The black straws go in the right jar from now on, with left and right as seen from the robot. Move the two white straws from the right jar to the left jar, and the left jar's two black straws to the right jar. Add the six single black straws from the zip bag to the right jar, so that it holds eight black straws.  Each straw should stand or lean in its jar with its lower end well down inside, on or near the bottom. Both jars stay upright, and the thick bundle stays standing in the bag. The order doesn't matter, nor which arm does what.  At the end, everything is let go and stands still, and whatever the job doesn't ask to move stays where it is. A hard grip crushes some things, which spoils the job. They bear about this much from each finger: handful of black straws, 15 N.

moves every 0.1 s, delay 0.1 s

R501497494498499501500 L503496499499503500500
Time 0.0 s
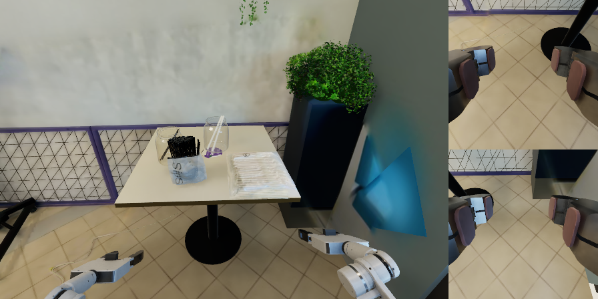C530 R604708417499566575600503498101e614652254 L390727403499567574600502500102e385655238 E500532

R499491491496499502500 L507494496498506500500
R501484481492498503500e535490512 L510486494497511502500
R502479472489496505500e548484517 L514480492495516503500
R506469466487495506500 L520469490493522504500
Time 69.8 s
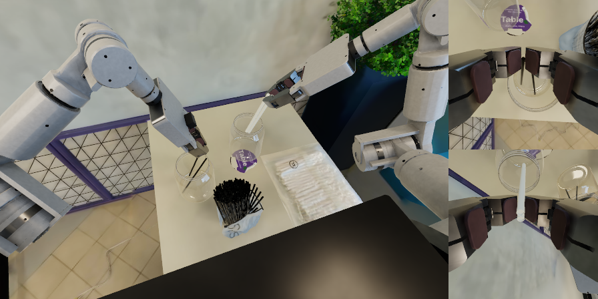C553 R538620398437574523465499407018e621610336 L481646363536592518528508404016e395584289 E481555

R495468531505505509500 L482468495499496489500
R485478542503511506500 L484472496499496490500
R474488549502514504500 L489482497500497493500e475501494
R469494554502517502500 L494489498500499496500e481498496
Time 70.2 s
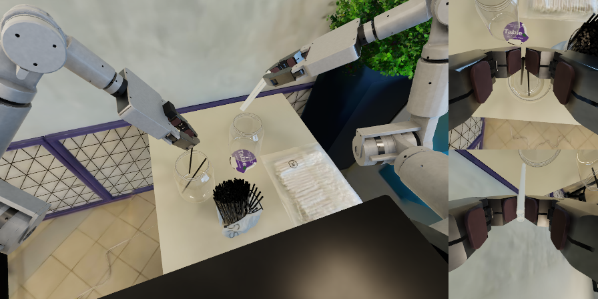C553 R535608413432564535455500411018e620609338 L475634360548585519534502406016e384587286 E481555

R465496555501517502500e474496508 L496496499
R464496556501517502500e471494509 L498498501
R470497555502517501500
R472496552502516501500
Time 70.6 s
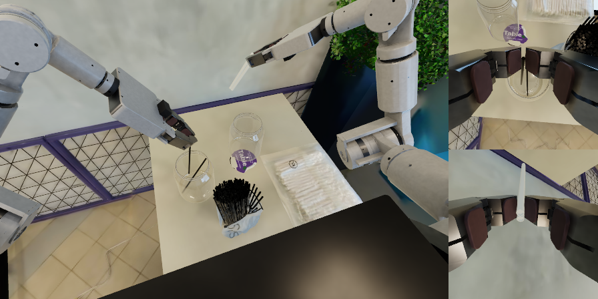C553 R524606435440562551435499424018e610608341 L474632360550584519534501406016e380586285 E481555

R492497544501514501500
R508497536501511501500
R532498526500508501500
R548499517500505500500
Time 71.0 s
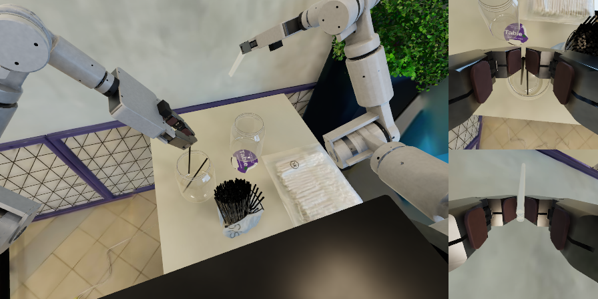C553 R521605456452559564420499440018e602605343 L473632360550584519534501406016e380586285 E481555

R562499512500504500500 Le494497500
R567500508500503500500 Le494496500
R569500508500503500500
R569500508500503500500
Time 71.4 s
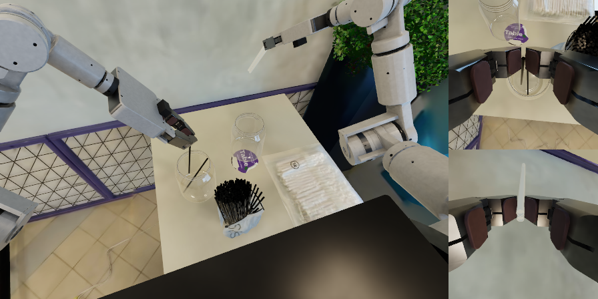C553 R546604460455559567417500444018e613605342 L474632360550584519534501406016e379585285 E481555

R557500507
R547500505500502500500
R530499503
R518499502
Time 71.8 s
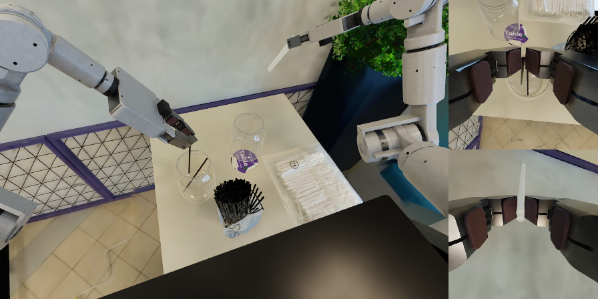C553 R568604463457559568415500447018e624605339 L474632360550584519534501406016e379585285 E481555

R507500501e509498498
R503500501e507498498
R501500500
hold
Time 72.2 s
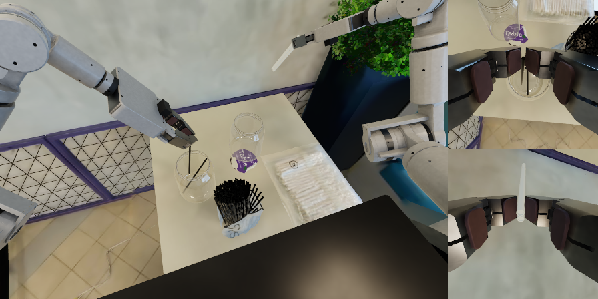C553 R571604463457559568415500447018e627604339 L474632360550584519534501406016e378585285 E481555

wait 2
L500495498500499499500
L499489497501499497500
L497478493502498495500
L495469491503497493500
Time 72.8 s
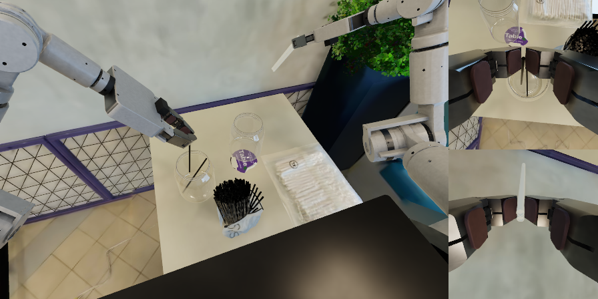C553 R571604463457559568415500447018e627604339 L473628359552583521535501406016e376586284 E481555

L496460491504496491500
L496454492504495490500
L505460501504495491500
L513468510504494492500
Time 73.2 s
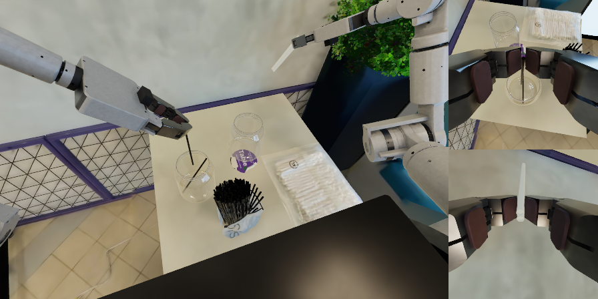C553 R571604463457559568415500447018e627604339 L472612356561574528542501409016e371589281 E481555

L526480523503494494500
L535490533502494496500
L542496539502493497500
L546499542502493497500
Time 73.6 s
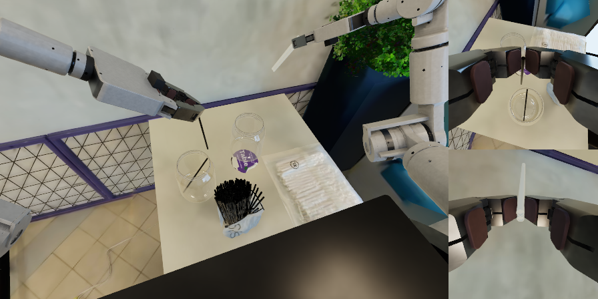C553 R571604463457559568415500447018e627604339 L483604367564567538550501414016e377589283 E481555

L546501541501494498500
L545501541501494498500e529483512
L544500541501494498500e526479511
L541502541501494499500
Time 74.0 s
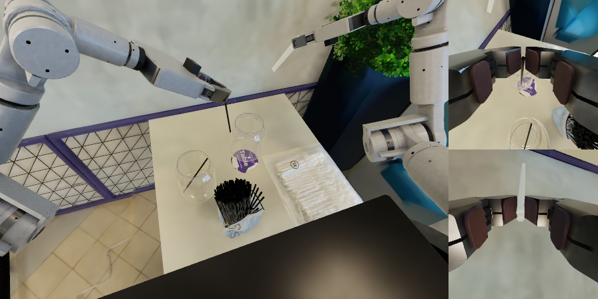C553 R571604463457559568415500447018e627604339 L502604386562564545559500419016e391585288 E481555

L535500533501495499500
L529500525501496499500
L519500517501497499500e510487504
L513500510e502488503
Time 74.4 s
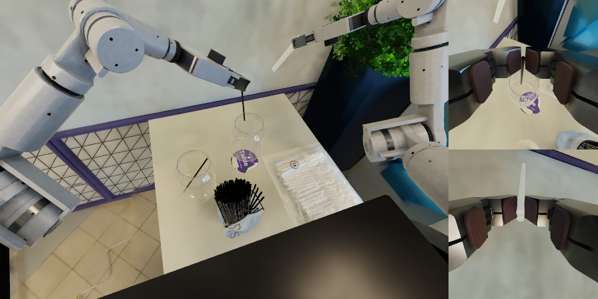C553 R571604463457559568415500447018e627604339 L516605399560562551565500424016e402579291 E481555

L504499505
hold
hold
hold
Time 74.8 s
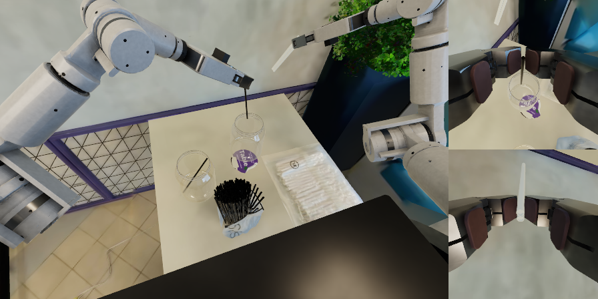C553 R571604463457559568415500447018e627604339 L517605401559562551566500424016e403577291 E481555

hold
L501505500
L502511500
L505525500
L506537500
L508549500500501499500
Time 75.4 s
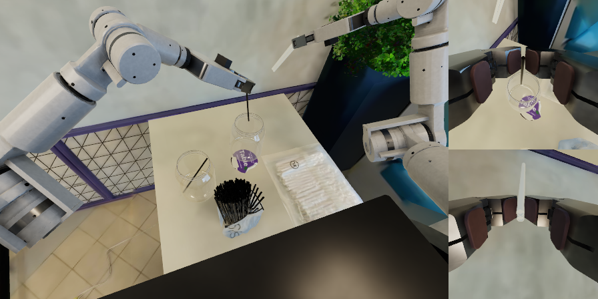C553 R571604463457559568415500447018e627604339 L519611401560561552565500424016e404581290 E481555

L509557500
L508559499
L507556499500500500500
L505548500
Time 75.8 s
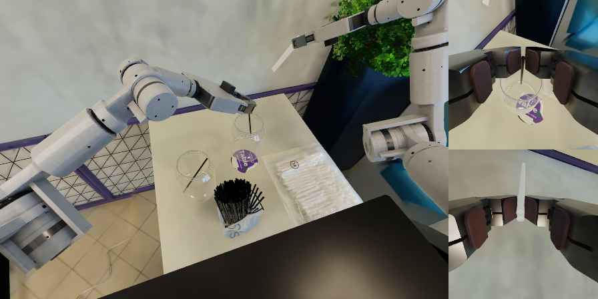C553 R571604463457559568415500447018e627604339 L523633402561560552564500424016e405592286 E481555

L503542500
L502532500
L501526500e506516491
L501516500e506513493
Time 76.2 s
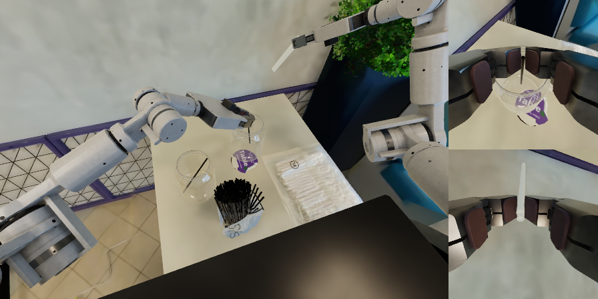C553 R571604463457559568415500447018e627604339 L524649402560561552565501424016e406600283 E481555

L501510499
L500504500
hold
hold
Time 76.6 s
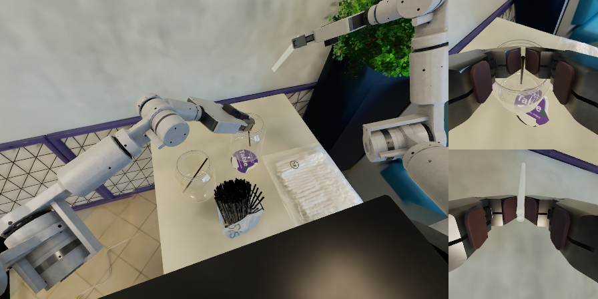C553 R571604463457559568415500447018e627604339 L524653402561561551564500424016e408602281 E481555

hold
L500498499501501500529
L499496499501501500529
L495490496500500500511
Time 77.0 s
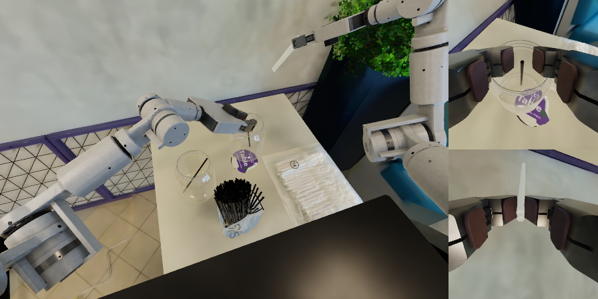C553 R571604463457559568415500447018e627604339 L524652402561560551564501423041e407602281 E481555

L491483493
L484477486499502501508
L477476480498503503500
L469478474497503506505
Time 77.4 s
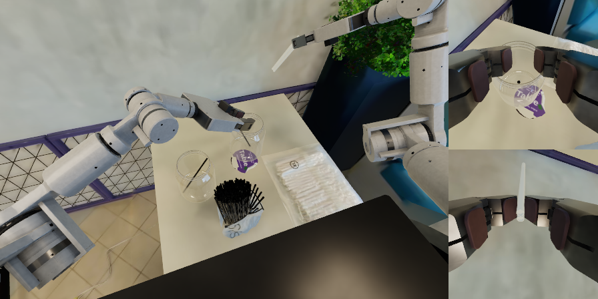C553 R571604463457559568415500447018e627604339 L519646397561562549562500422045e402602282 E481555

L464481469496504507509
L459489465495505508505
L456497463494505509511e479490502
L454504461494505510508e481495499
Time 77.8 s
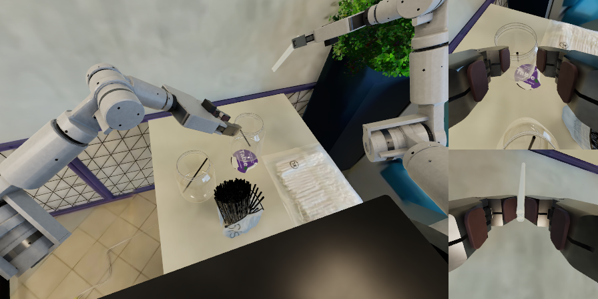C553 R571604463457559568415500447018e627604339 L504640382557572540557501418053e391597283 E481555

L455508460494505509513
L456511461495505509510
L456512463495505508510
L462514467495504507507
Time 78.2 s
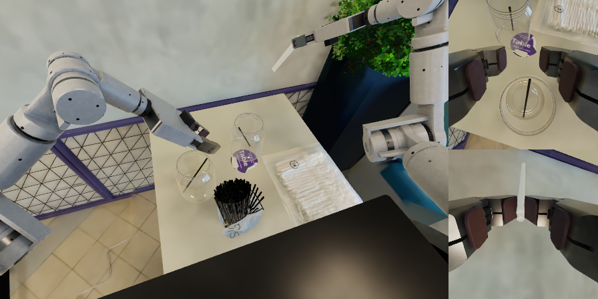C553 R571604463457559568415500447018e627604339 L485644365549582530550501414068e382595282 E481555

L467517472496503507506e492509493
L477516479497503505500e499513493
L485514485498502503500
L492510492
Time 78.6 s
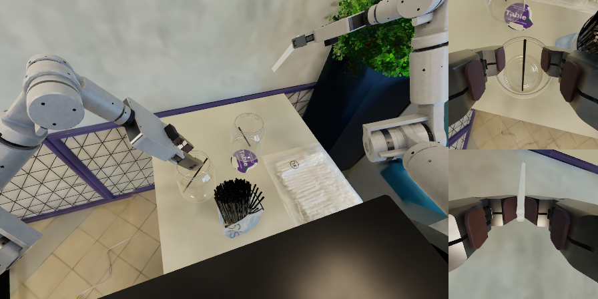C553 R571604463457559568415500447018e627604339 L473651355542588523546501411072e378597280 E481555

L498507497
L500503499e506506498
Le506504499
hold
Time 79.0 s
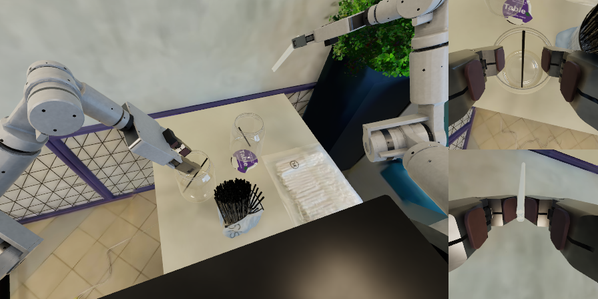C553 R571604463457559568415500447018e627604339 L471653353541588523546501411072e378600279 E481555

hold
hold
hold
hold
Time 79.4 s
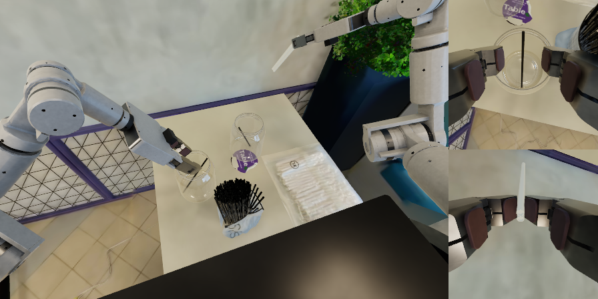C553 R571604463457559568415500447018e627604339 L471653353542588523546501411071e378600279 E481555

L500500500499500500506
hold
L500500500500500500506
hold
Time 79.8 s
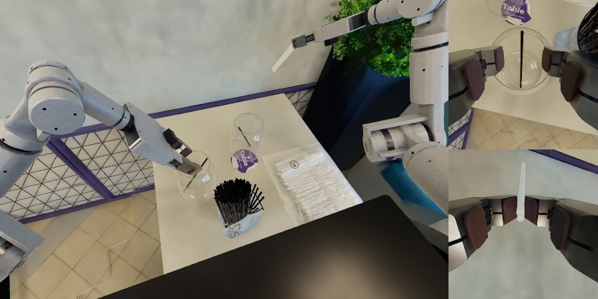C553 R571604463457559568415500447018e627604339 L472653353542588522546500411074e378600279 E481555

L500500500500500500506
hold
L500500500500500500507
hold
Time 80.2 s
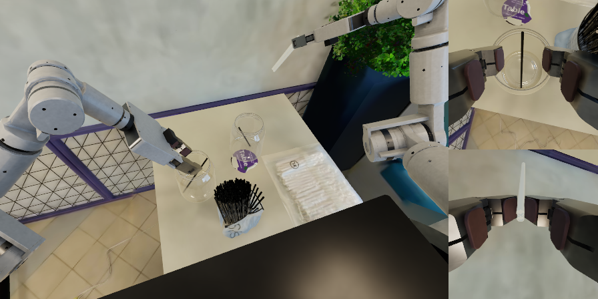C553 R571604463457559568415500447018e627604339 L472653353542588522546501411072e378600279 E481555

hold
hold
hold
hold
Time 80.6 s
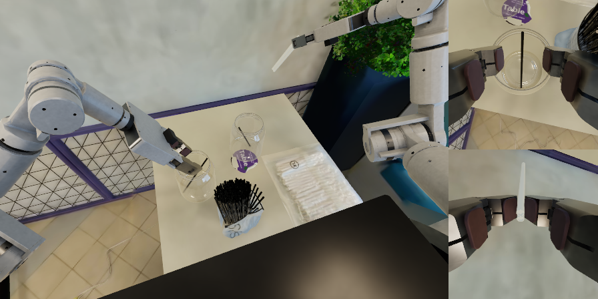C553 R571604463457559568415500447018e627604339 L472653353542588522546501411072e378600279 E481555

hold
hold
hold
hold
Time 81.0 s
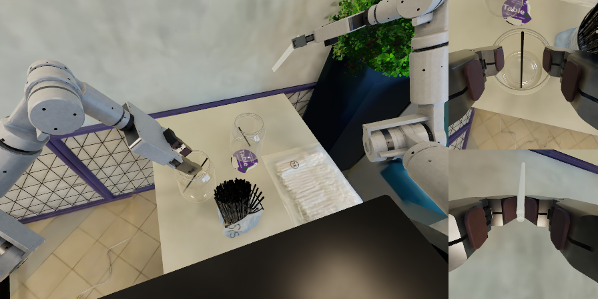C553 R571604463457559568415500447018e627604339 L472653353542588522546501411073e378600279 E481555

hold
hold
hold
hold
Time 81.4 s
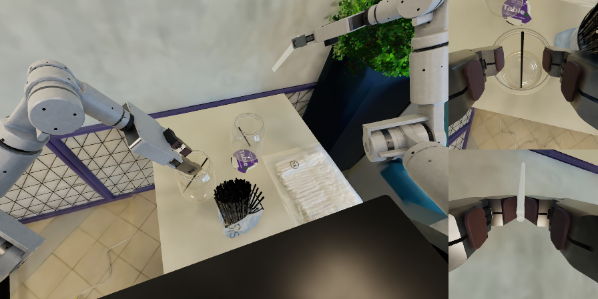C553 R571604463457559568415500447018e627604339 L472653353542588522546501411073e378600279 E481555

hold
hold
hold
hold
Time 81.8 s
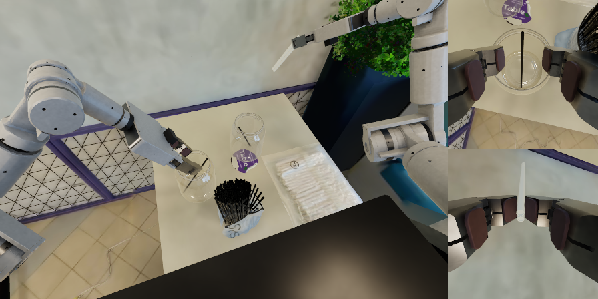C553 R571604463457559568415500447018e627604339 L472653353542588522546501411073e378600279 E481555

hold
hold
hold
L500499500500500500505
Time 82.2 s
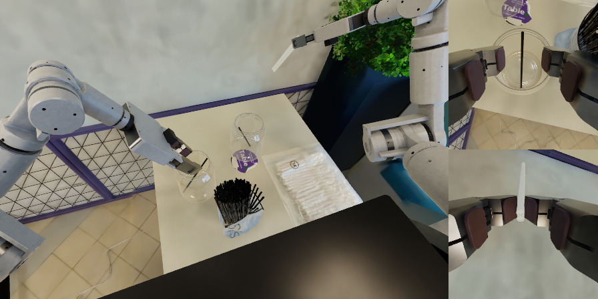C553 R571604463457559568415500447018e627604339 L472653353542588522546501411072e378600279 E481555

hold
L500500500500500500505
hold
L500500500500500500508
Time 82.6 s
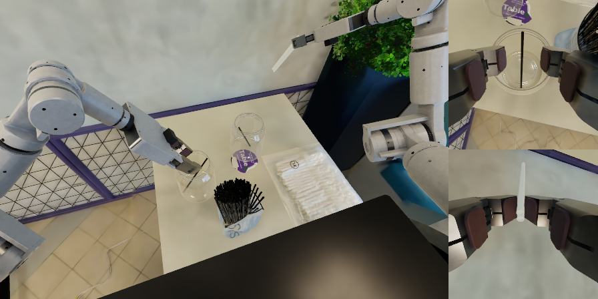C553 R571604463457559568415500447018e627604339 L472653353542588522546501411071e378600279 E481555

hold
L500499500500500500505
hold
L500500500500500500506
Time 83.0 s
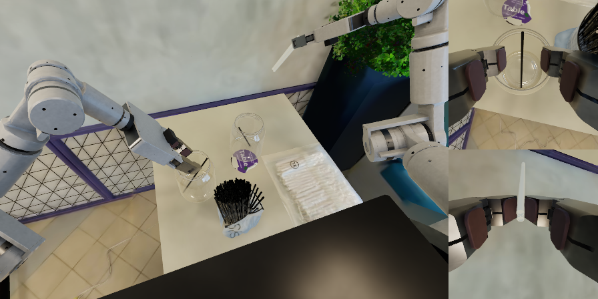C553 R571604463457559568415500447018e627604339 L472653353542588522546501411071e378600279 E481555

hold
L500499500500500500505
hold
hold
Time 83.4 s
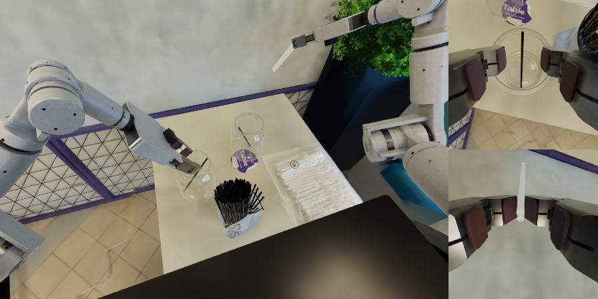C553 R571604463457559568415500447018e627604339 L472653353542588522546501411071e378600279 E481555

hold
hold
hold
hold
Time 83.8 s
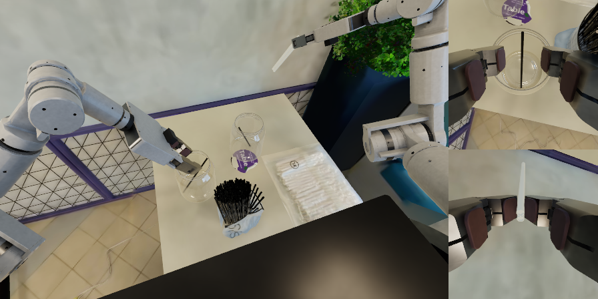C553 R571604463457559568415500447018e627604339 L472653353542588522546501411072e378600279 E481555

hold
hold
hold
hold
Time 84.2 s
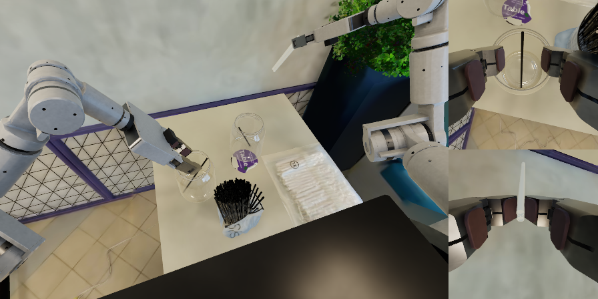C553 R571604463457559568415500447018e627604339 L472653353542588522546501411072e378600279 E481555

hold
hold
hold
hold
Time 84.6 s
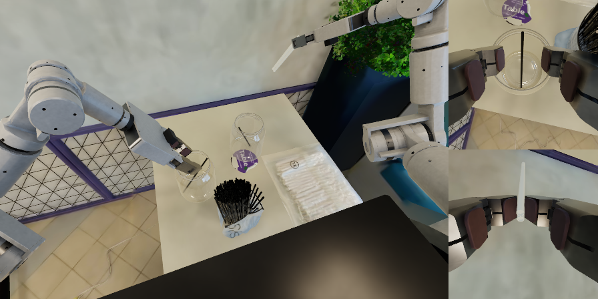C553 R571604463457559568415500447018e627604339 L472653353542588522546501411071e378600279 E481555

L500500500500500500505
hold
L500500500500500500506
hold
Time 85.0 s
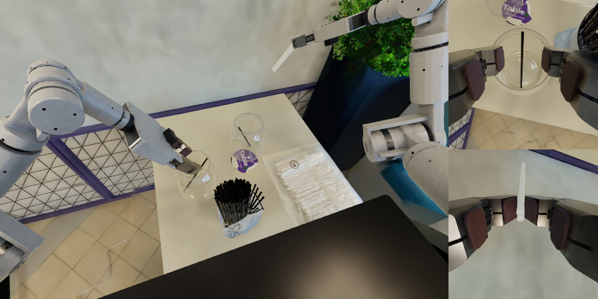C553 R571604463457559568415500447018e627604339 L472653353542588522546501411072e378600279 E481555

L500500500500500500505
hold
L500500500500500500506
hold
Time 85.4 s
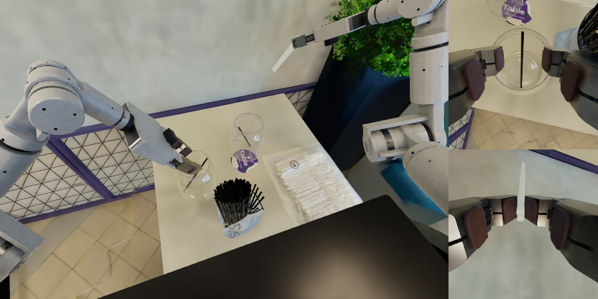C553 R571604463457559568415500447018e627604339 L472653353542588522546501411072e378600279 E481555

L500500500500500500506
hold
L500500500500500500506
hold
